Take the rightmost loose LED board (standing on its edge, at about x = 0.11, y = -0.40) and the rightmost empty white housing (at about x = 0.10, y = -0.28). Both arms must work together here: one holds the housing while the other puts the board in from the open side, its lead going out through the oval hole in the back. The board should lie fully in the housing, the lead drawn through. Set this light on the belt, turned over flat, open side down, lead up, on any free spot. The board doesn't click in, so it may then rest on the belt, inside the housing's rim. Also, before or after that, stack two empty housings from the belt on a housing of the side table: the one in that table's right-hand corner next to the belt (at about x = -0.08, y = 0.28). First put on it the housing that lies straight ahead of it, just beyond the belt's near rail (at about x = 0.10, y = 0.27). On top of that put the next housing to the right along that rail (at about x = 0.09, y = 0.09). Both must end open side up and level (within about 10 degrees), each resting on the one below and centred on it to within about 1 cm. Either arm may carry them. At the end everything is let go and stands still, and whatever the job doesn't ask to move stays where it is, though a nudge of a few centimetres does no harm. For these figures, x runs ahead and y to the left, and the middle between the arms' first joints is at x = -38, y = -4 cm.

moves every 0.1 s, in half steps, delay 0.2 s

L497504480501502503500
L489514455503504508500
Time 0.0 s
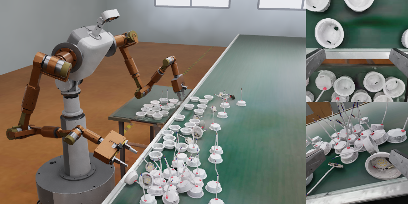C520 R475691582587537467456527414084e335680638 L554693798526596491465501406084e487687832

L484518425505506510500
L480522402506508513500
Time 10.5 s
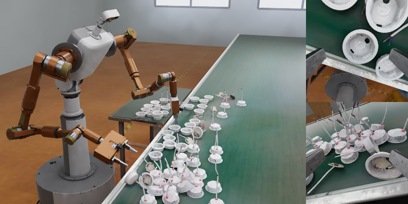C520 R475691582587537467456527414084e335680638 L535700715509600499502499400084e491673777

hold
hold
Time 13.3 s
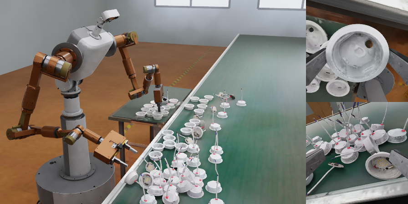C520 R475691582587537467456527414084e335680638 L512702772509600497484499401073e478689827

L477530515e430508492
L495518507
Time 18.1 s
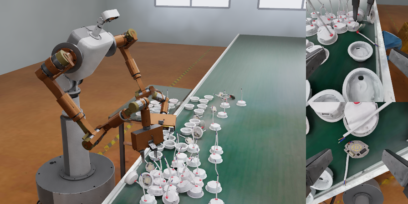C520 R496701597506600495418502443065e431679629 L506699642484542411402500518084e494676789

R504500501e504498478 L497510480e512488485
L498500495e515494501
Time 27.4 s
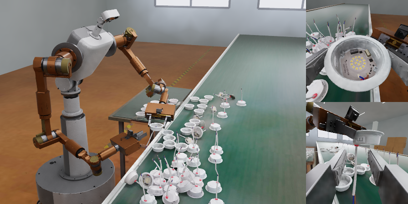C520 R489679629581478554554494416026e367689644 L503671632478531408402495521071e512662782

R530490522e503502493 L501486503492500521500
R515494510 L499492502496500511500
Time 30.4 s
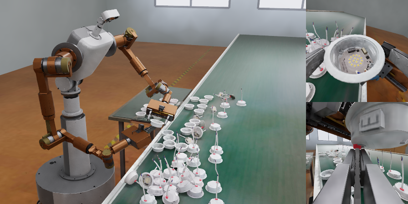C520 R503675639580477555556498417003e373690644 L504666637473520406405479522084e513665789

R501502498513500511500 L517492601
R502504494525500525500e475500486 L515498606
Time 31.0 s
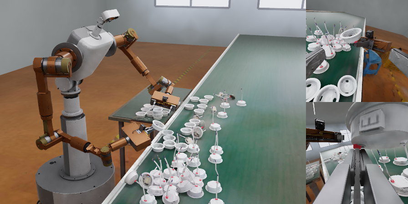C520 R503676636585485550551540424003e368690641 L509663667474520406405479522084e515670815

R501508485555496557500 L502502522
R503508486555496557500 L502500505
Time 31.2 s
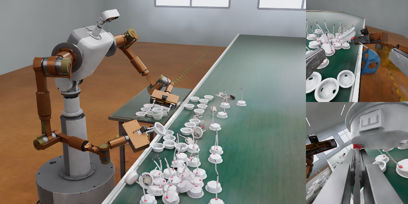C520 R503677635586491549544560433003e366690639 L509663670474520406405479522084e515671819

R503512486556500556500
R504516484556502556500
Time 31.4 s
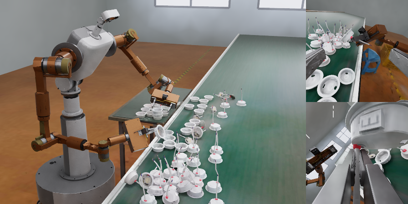C520 R503677634587500550528582451003e365690634 L509663672474520406405479522084e515671821

R504520484557508554500
R504526484557514554500
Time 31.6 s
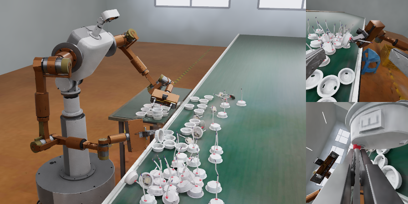C520 R504680632586508550508595471003e366691630 L509663672474520406405479522084e515671821

R506532485555518553500
R506534483554522555500
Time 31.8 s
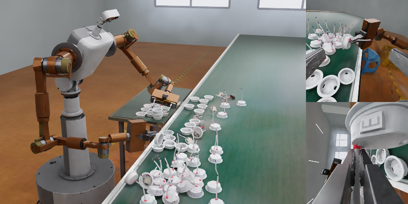C520 R504682630585516550486599494003e367691628 L509663672474520406405479522084e515671821

R506534485556524556500
R506534485555524553500
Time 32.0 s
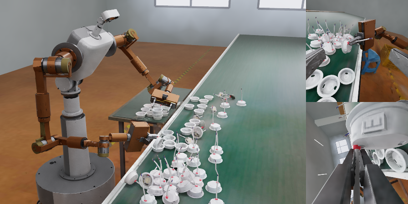C520 R505686629585523547465592517003e369691629 L509663672474520406405479522084e515671821

R508534486555524553500
R508534484554524555500
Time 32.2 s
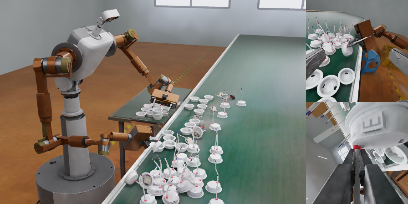C520 R505691627583534545446571545003e373691630 L509663672474520406405479522084e515671821

R505538487551526552500
R504542491548528548500
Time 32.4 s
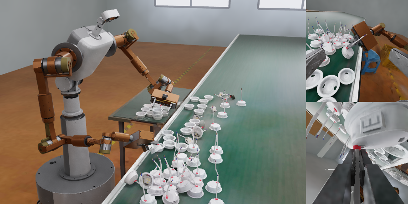C520 R506693625580540545440553560003e377691631 L509663672474520406405479522084e515671821

R503544497540524541500
R503544499532524534500
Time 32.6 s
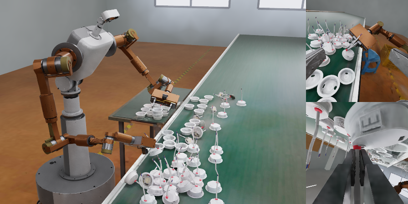C520 R506698624576547545439528575003e382691632 L509663672474520406405479522084e515671821

R502538501517514517500
R501530503505504504500e493500502
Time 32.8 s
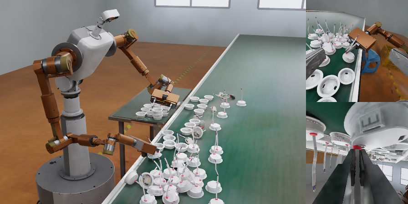C520 R506704623573552544447504584003e386691635 L509663672474520406405479522084e515671821

R500516500
R498504499
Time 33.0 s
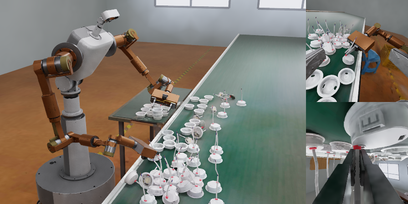C520 R507707624573552544448501585003e386691636 L509663672474520406405479522084e515671821

hold
hold
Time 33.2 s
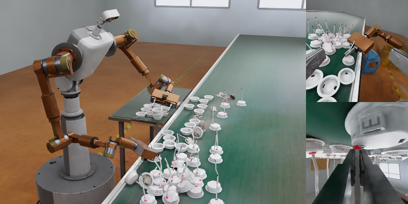C520 R507708624573553544448500585003e386691636 L509663672474520406405479522084e515671821

hold
R500500500500500500520
R500500500500500500520
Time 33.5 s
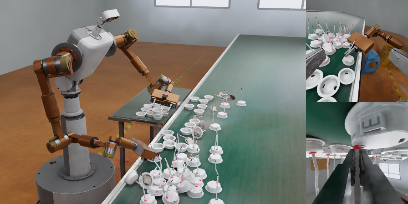C520 R507708624573553544448500585003e386691636 L509663672474520406405479522084e515671821

hold
hold
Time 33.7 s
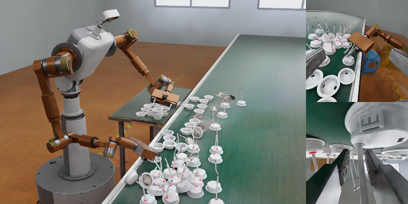C520 R507708624573553544448500585021e386691636 L509663672474520406405479522084e515671821

hold
hold
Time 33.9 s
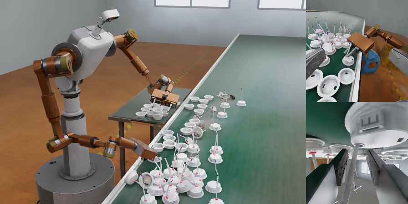C520 R507708624573553544448500585023e386691636 L509663672474520406405479522084e515671821

R479486488500500500512
R458470475500500500512
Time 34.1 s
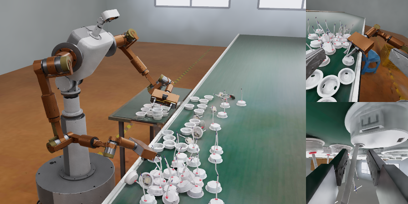C520 R507708624573553544448500585023e385691636 L509663672474520406405479522084e515671821

R443460463500500500520
R432452459500500500518
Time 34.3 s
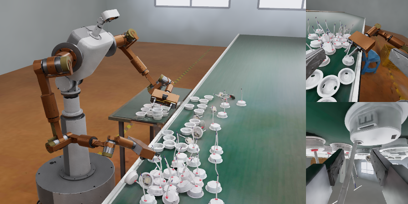C520 R504705622573553544448500585034e384691635 L509663672474520406405479522084e515671821

R446464467499500502512
R464476476497500501508
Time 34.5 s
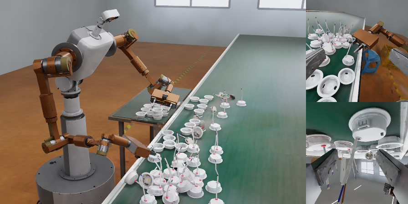C520 R497701618573552544448500585051e380691632 L509663672474520406405479522084e515671821

R482488487
R494498498
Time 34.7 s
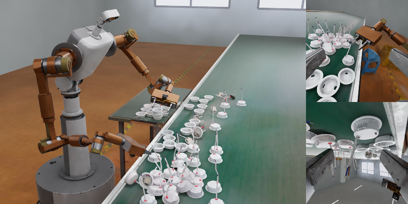C520 R492697615572553544448500585060e377691629 L509663672474520406405479522084e515671821

hold
hold
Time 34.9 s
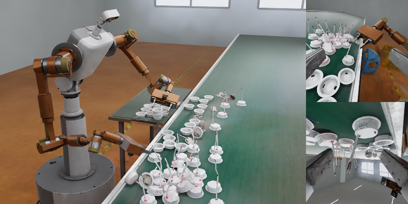C520 R490696614573553544448501585061e377691628 L509663672474520406405479522084e515671821

hold
hold
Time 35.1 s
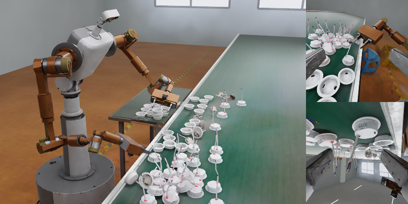C520 R490696614573553544448501585061e376691628 L509663672474520406405479522084e515671821

hold
hold
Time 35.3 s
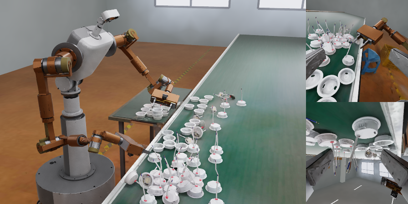C520 R490696614573553544448501585061e376691628 L509663672474520406405479522084e515671821

hold
hold
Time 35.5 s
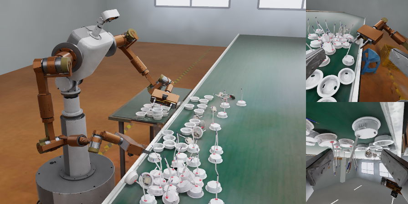C520 R490696614573553544448501585061e376691628 L509663672474520406405479522084e515671821

hold
hold
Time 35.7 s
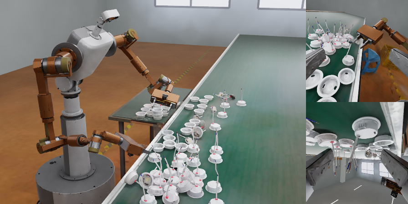C520 R490696614573553544448501585061e376691628 L509663672474520406405479522084e515671821

hold
hold
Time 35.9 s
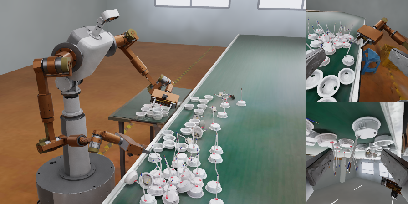C520 R490696614573553544448501585061e376691628 L509663672474520406405479522084e515671821

hold
hold
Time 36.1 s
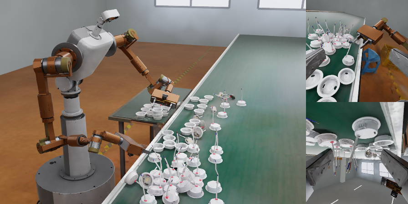C520 R490696614573553544448501585061e376691628 L509663672474520406405479522084e515671821

done
